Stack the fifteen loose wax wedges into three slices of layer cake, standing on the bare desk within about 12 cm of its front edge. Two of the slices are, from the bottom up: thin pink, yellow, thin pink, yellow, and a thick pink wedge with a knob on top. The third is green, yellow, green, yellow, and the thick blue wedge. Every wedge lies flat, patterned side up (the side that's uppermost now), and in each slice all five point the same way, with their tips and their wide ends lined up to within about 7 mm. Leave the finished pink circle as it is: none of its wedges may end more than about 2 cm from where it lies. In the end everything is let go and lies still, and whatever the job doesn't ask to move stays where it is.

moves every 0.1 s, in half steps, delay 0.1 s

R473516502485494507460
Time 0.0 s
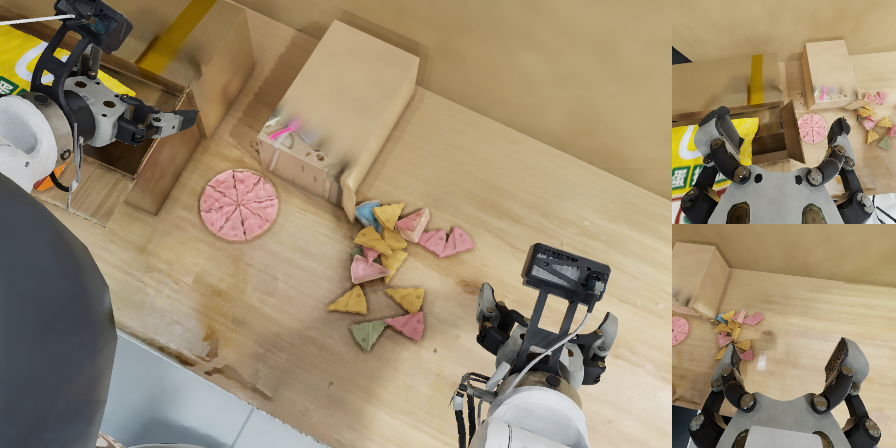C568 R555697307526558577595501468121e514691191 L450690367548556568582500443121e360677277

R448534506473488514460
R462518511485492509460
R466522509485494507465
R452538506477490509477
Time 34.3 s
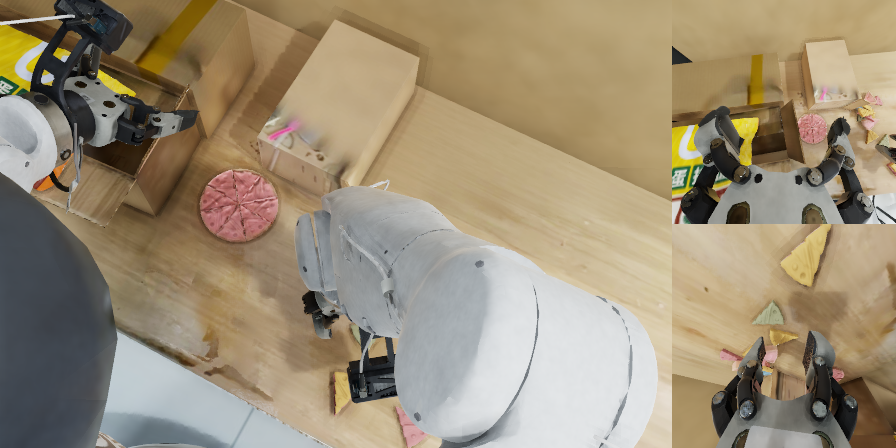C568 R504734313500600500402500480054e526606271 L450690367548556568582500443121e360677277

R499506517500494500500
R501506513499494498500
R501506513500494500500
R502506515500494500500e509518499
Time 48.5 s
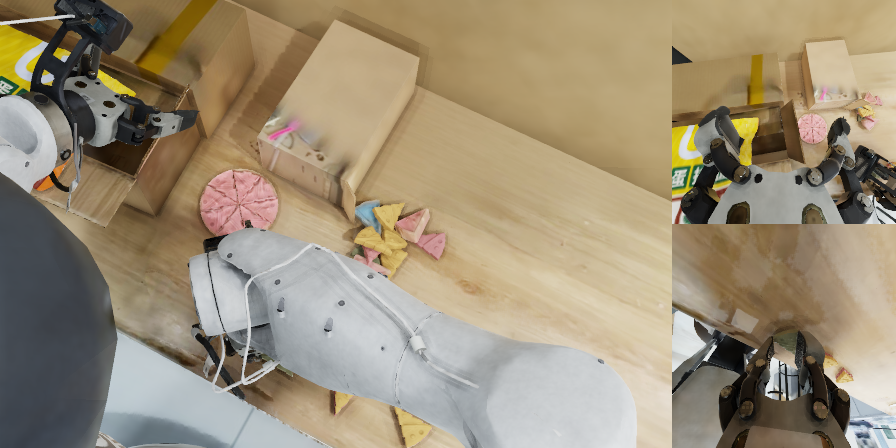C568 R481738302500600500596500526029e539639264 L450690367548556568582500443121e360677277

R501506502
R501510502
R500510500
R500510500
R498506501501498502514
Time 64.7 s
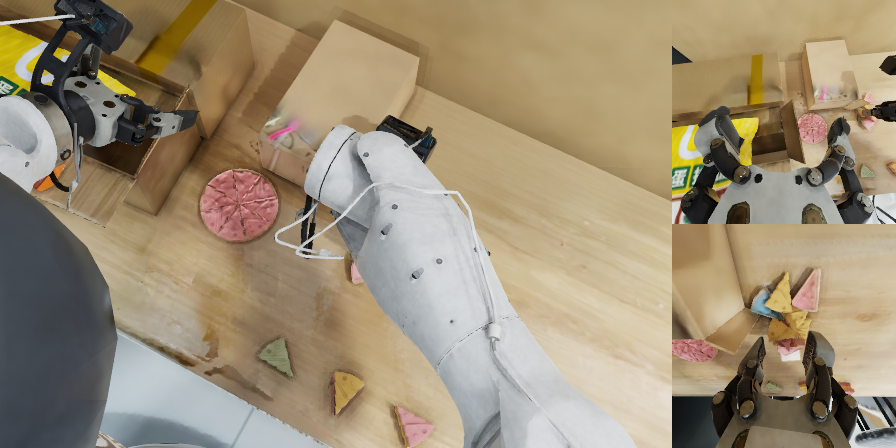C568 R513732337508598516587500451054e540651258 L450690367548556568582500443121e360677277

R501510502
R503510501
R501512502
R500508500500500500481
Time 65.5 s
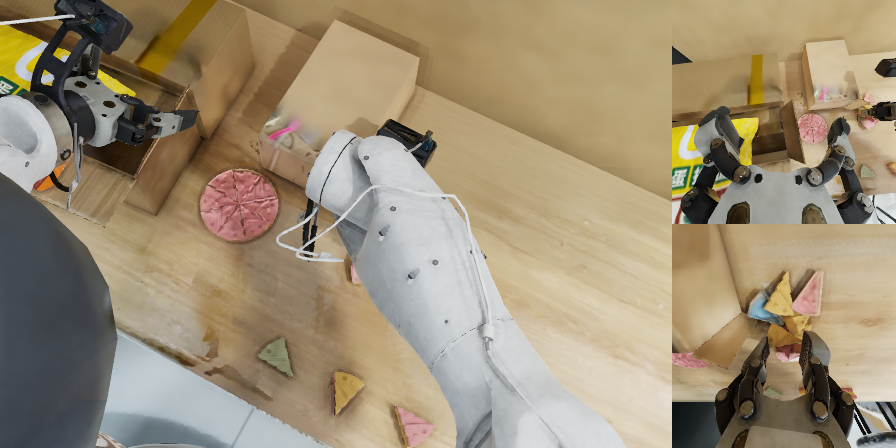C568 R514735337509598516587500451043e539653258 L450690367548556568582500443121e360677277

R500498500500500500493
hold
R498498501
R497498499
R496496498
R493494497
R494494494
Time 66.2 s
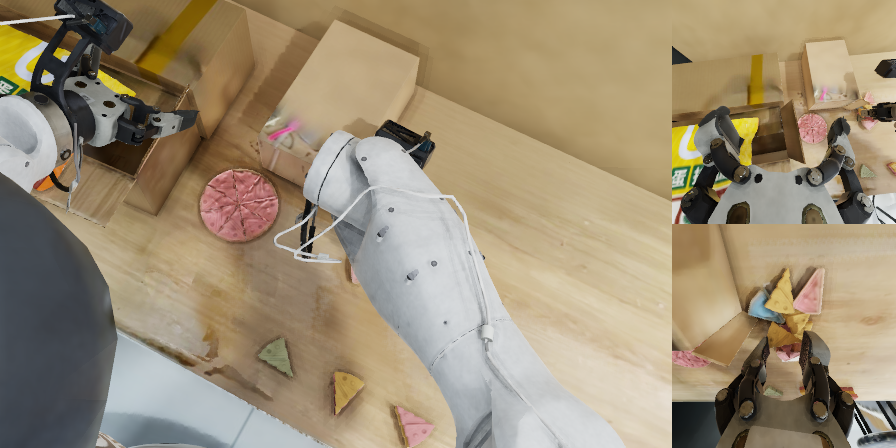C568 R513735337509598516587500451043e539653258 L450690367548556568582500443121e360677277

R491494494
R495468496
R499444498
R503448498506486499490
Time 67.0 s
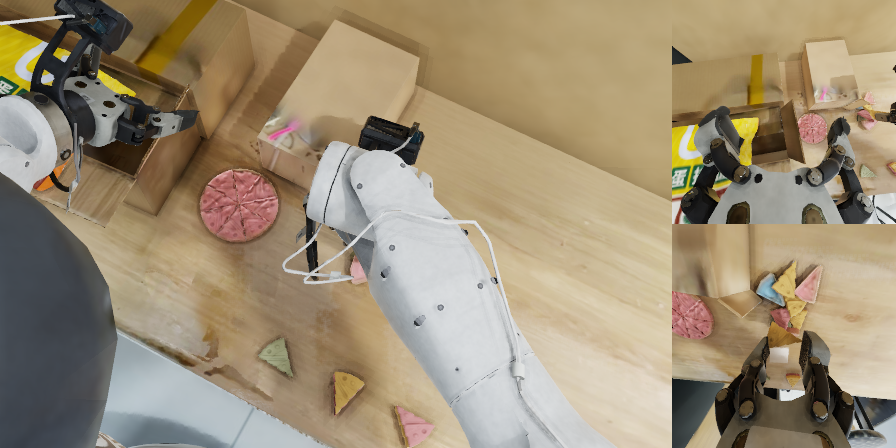C568 R513726332506598521595500470043e545657250 L450690367548556568582500443121e360677277

R508494460506462499490
R508496460507464500490
R508498460507464500490
R508500460507464500490
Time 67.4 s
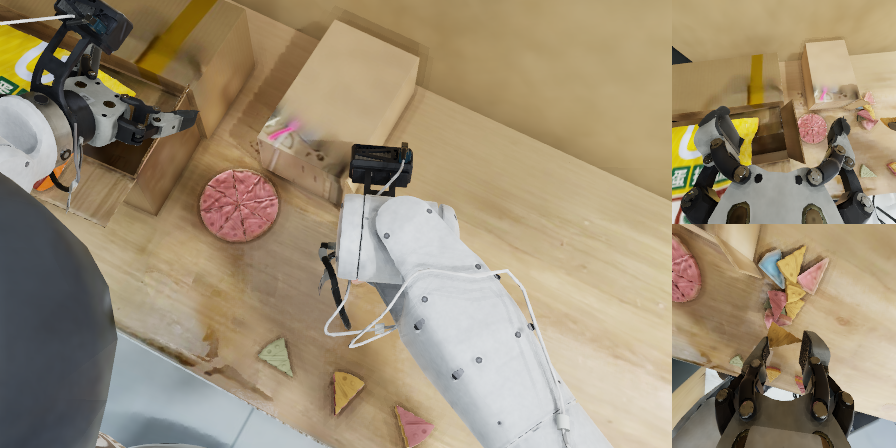C568 R515724325500596527600501497043e554656241 L450690367548556568582500443121e360677277

R507502461507464500490
R508502463505466501490
R506504464504466500490e528484462
R507502465505466501490
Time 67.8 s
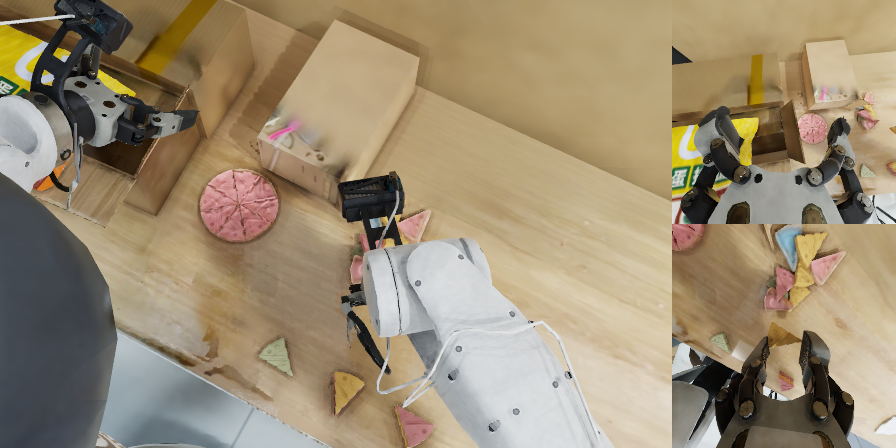C568 R516725318492595531597501523043e560655232 L450690367548556568582500443121e360677277

R507500465505464501490
R509500469505466501490
R507502470507464503490
R509502469507464503490
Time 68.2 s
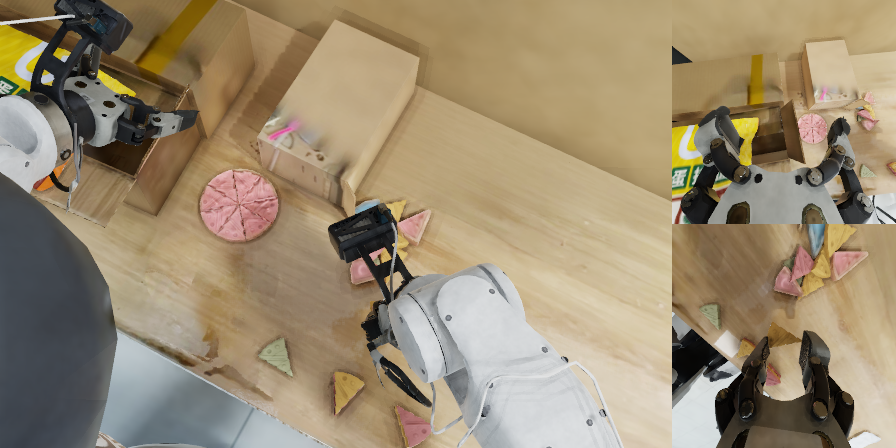C568 R517725311482593531588501548043e565652224 L450690367548556568582500443121e360677277

R510502470505466504490
R508502471505464504490
R509502473507464503490
R512504474504466502490
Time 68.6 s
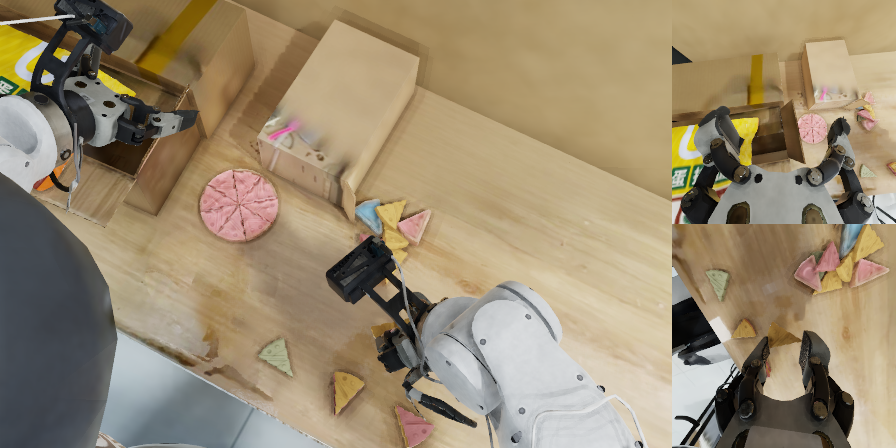C568 R518725305471591529572501570043e568649218 L450690367548556568582500443121e360677277

R510504475504466502490
R510504478505466504490e502500485
R509504476503466505490e501502486
R507506477501466506490
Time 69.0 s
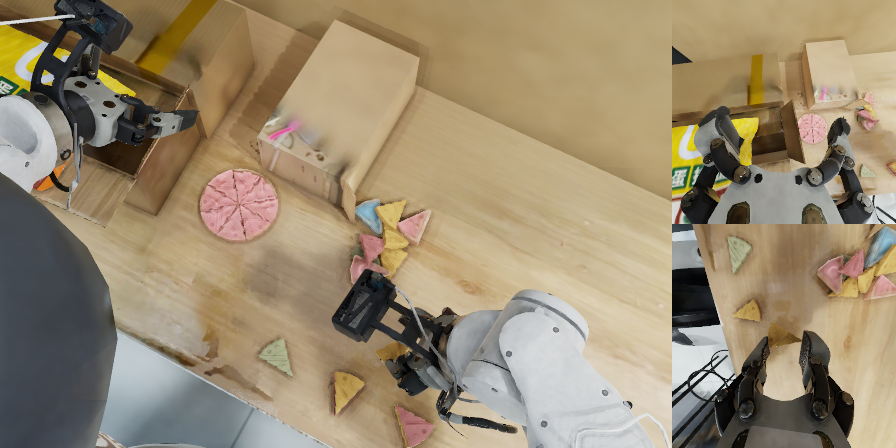C568 R519726300462590522550500586043e569648215 L450690367548556568582500443121e360677277

R508504479501466506490
R509504480503466505490
R508504483503466505490
R506504482501466506490
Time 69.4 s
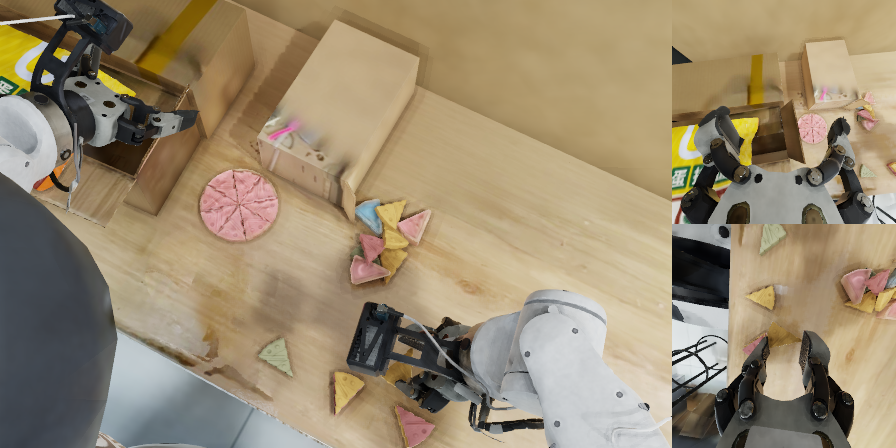C568 R520727295453588513526500597043e569647215 L450690367548556568582500443121e360677277

R504504484500466507490e516420553
R513502483499464503490
R519502486501464502490
R514504484499464503490
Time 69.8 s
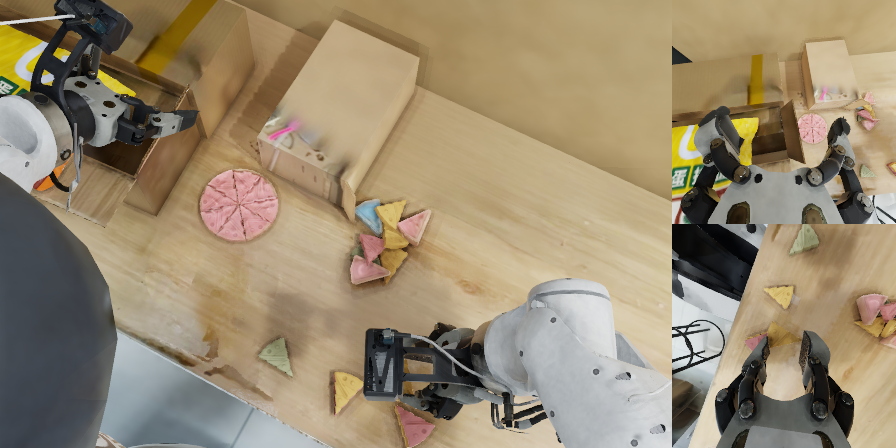C568 R520728292446584501500500600043e570637224 L450690367548556568582500443121e360677277

R512504486499466503490
R509502488499466503490
R506504487498466504490e479470555
R504504488499464505490e474464565
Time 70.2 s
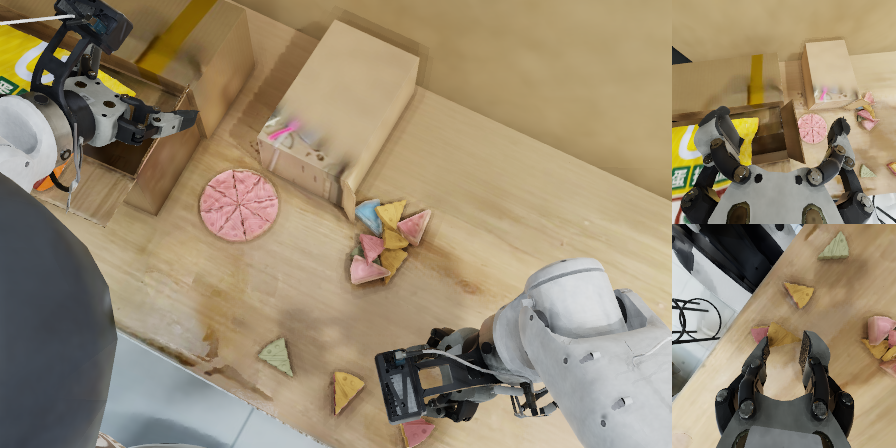C568 R521729288445582487475499597042e568631233 L450690367548556568582500443121e360677277

R512504486497462502490
R512504488497464502490
R506504491498464504490
R506504491495464503490
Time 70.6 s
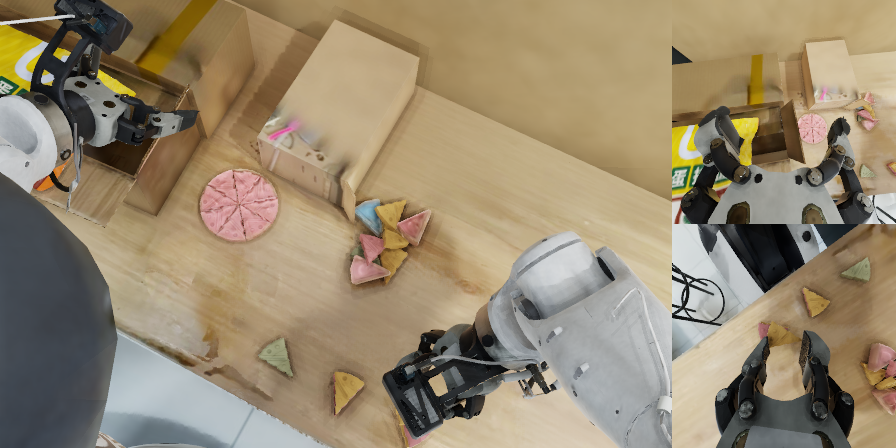C568 R522729286447580471450499587042e562627245 L450690367548556568582500443121e360677277

R505504492495464503490e458492554
R506506494497464502490e456496550
R509506492496464500490
R505504497498480501490
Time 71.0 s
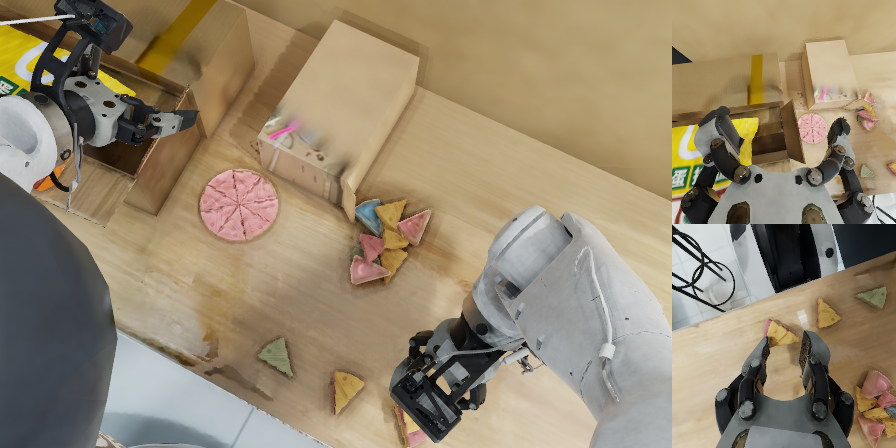C568 R522730284455577455429499570042e555627254 L450690367548556568582500443121e360677277

R502504499
R503502498
R503500498497500499504
hold
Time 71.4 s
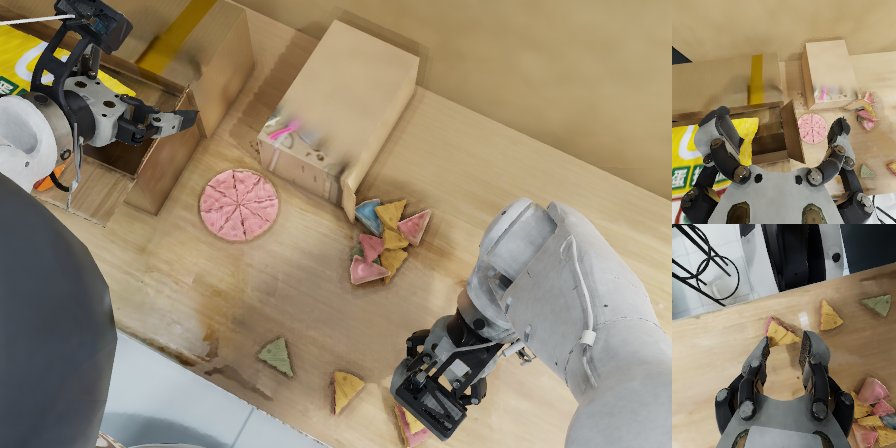C568 R523730284457577453425499566042e552627256 L450690367548556568582500443121e360677277

R501502497500500500490
hold
hold
hold
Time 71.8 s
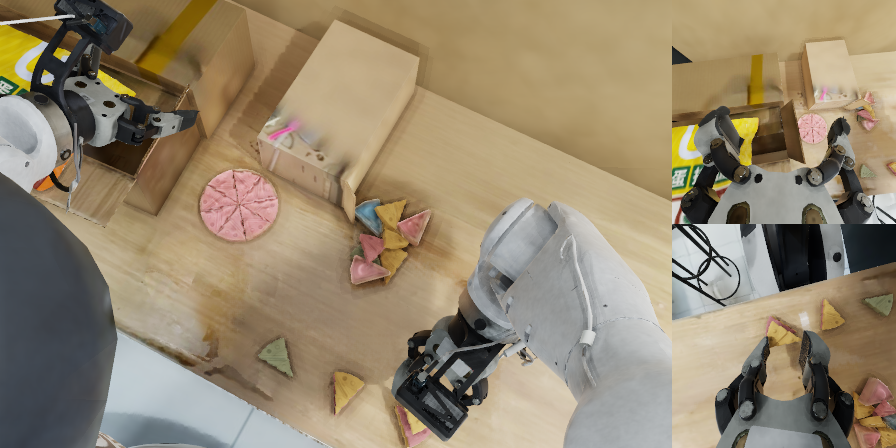C568 R523731284457577453425499566042e552627256 L450690367548556568582500443121e360677277

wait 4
R500502496
R498504489499500498504
R497504488497500499490
R497504488497500499493
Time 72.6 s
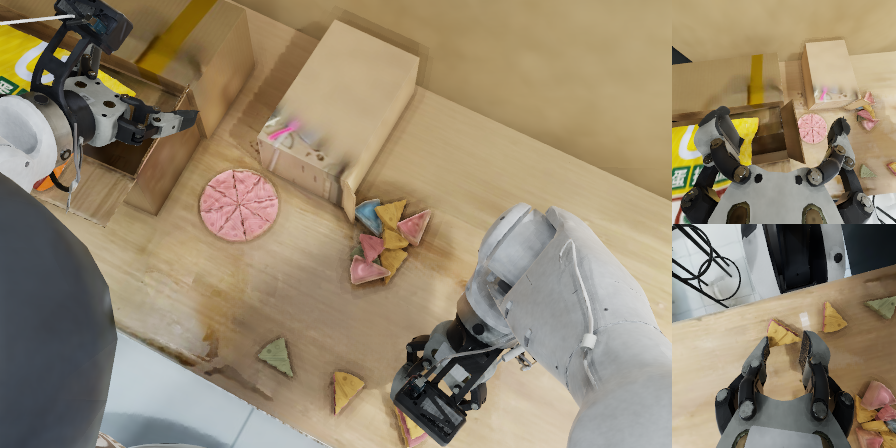C568 R523731283457577452425500566042e553627256 L450690367548556568582500443121e360677277

R498504489500500500493
R500508493500500500493
R501510497
R500512500
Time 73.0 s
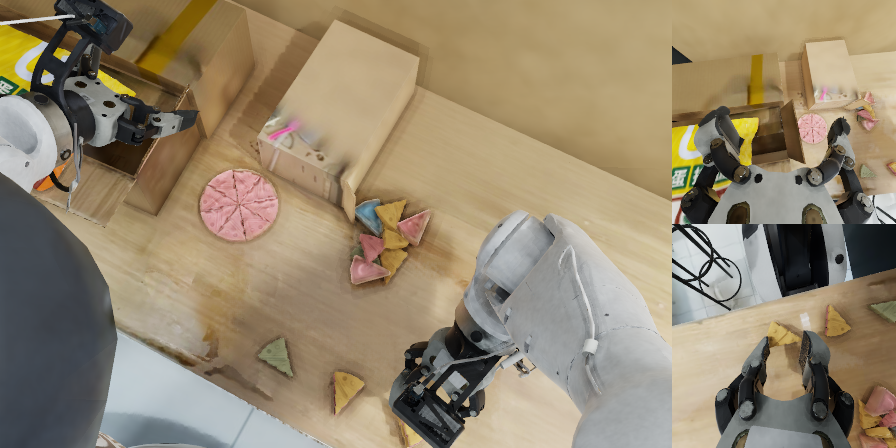C568 R522732281457577452425500566042e553628255 L450690367548556568582500443121e360677277

R500510500
R501506502
hold
hold
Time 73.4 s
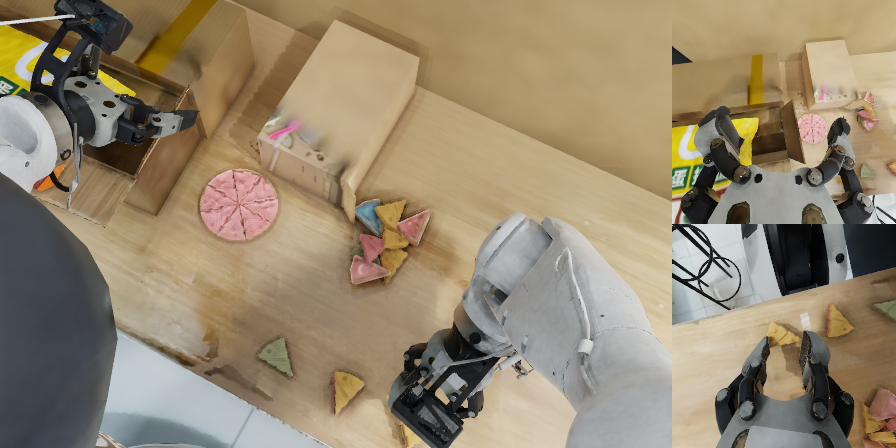C568 R522734281457577452425500566042e553629256 L450690367548556568582500443121e360677277

hold
hold
R502500499500500500514
R501500497500502500514
R499500498500502500510
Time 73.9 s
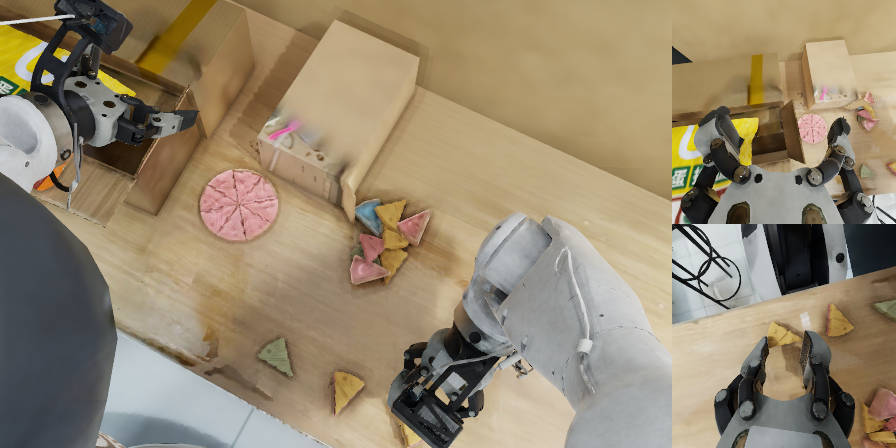C568 R522734281457577452425500566049e553629256 L450690367548556568582500443121e360677277

hold
hold
hold
R504484507
R509468511
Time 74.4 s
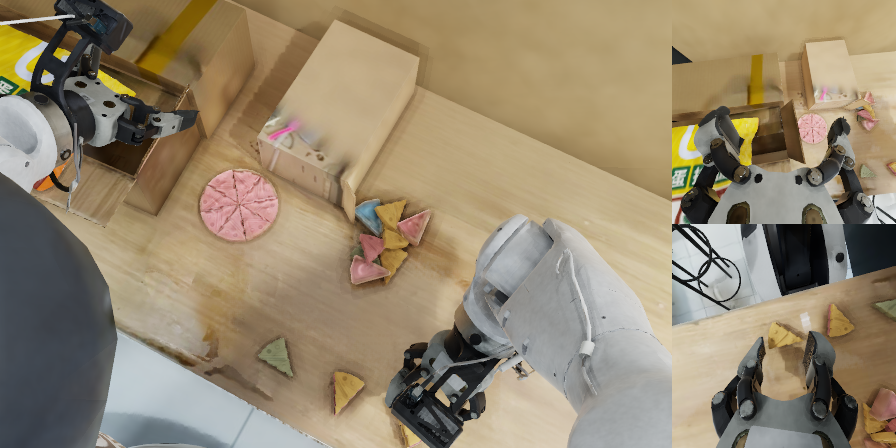C568 R522734281457576452425500567055e553628255 L450690367548556568582500443121e360677277

R509468534504514495500
R508476551506530491500
R506484567507534493500
R505488574507530493500
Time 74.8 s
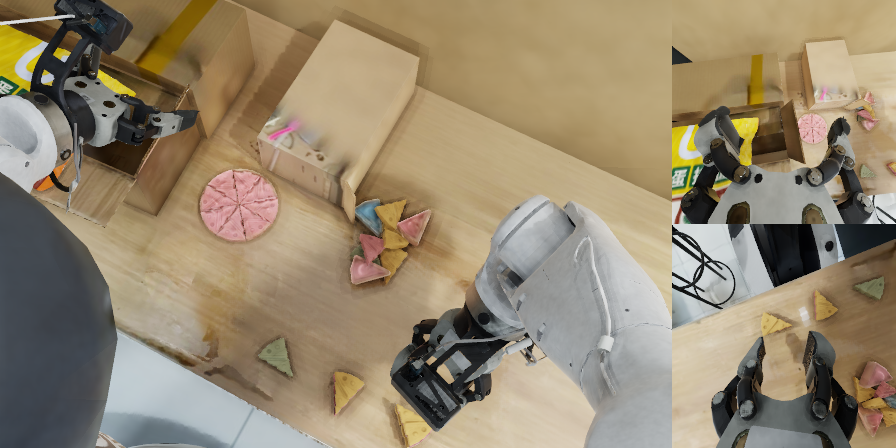C568 R524728289454579460435501576055e554626255 L450690367548556568582500443121e360677277

R504494556506522494500
R501496556506524494500
R503498566505530492500e485500514
R503498547503520493500e483494518
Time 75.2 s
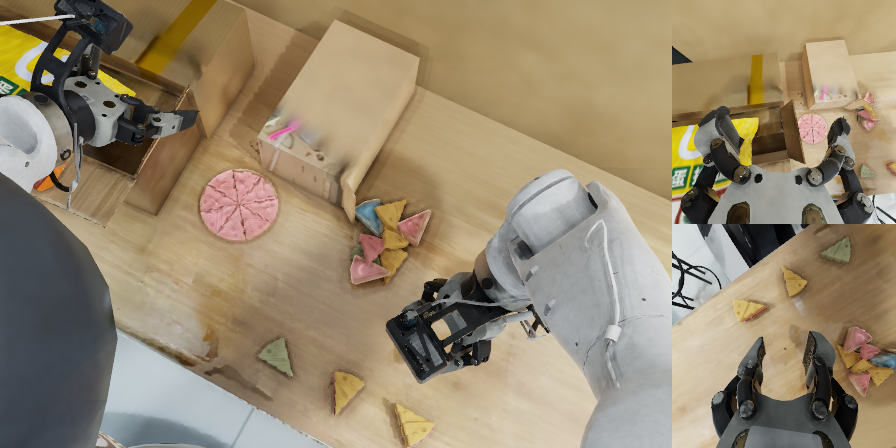C568 R524727302451583473452500588055e553627255 L450690367548556568582500443121e360677277

R508500547504522491500
R510500562503532489500
R505498570504536491500
R503502566505534490500
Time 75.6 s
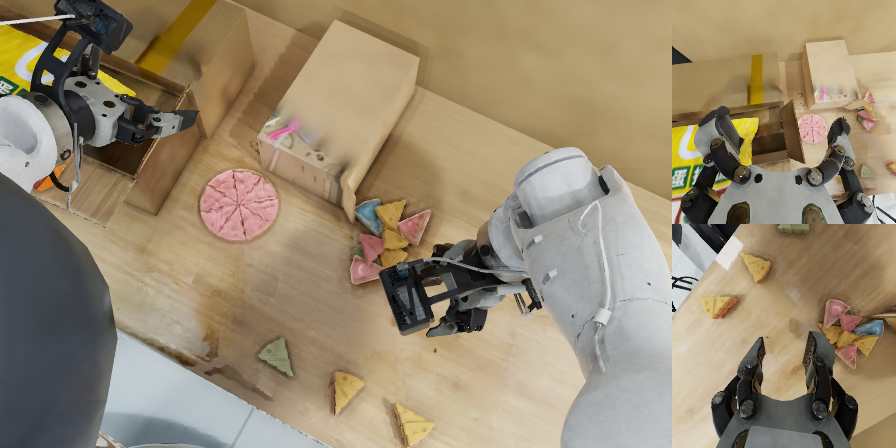C568 R525727313452587485470501596055e551627258 L450690367548556568582500443121e360677277

R503502562503534489500e483498515
R500502558501536490500e474490523
R509504553501534486500
R511504549501534486500
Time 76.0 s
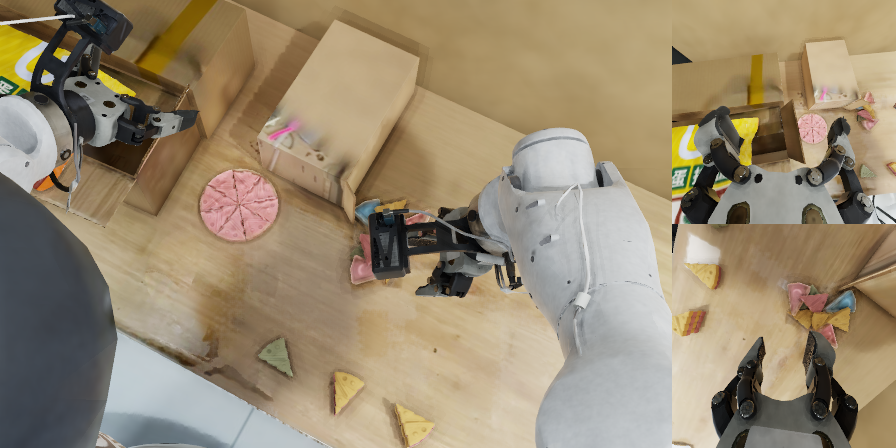C568 R525728326457590498497500600055e547628260 L450690367548556568582500443121e360677277

R505504546500534488500
R503504543498534489500
R502506538497536488500e474496518
R501506537497534488500e474494518
